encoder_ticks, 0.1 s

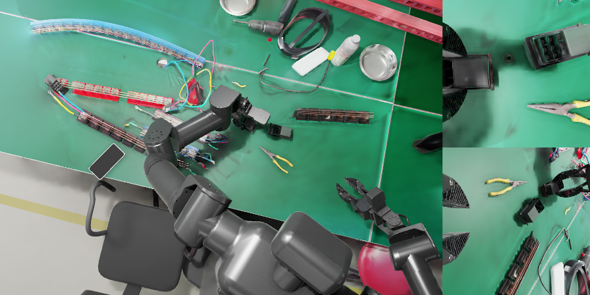R joints -12 -70 46 -120 -35 21 21, 342 -151 188, 27 65 -71, 93 -38 1, 30. L joints -16 46 -38 -86 -20 20 -63, 375 284 50, 1 -26 -97, -100 -6 1, 38. Camera 77 220 1512, 10 6 -99, 54 -84 1
1913,1251,2576,686,1648,2291,2290,30,1867,2571,1610,1065,1816,2272,1334,38

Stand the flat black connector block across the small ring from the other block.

1913,1251,2576,686,1648,2291,2290,30,1867,2568,1608,1069,1811,2272,1339,61
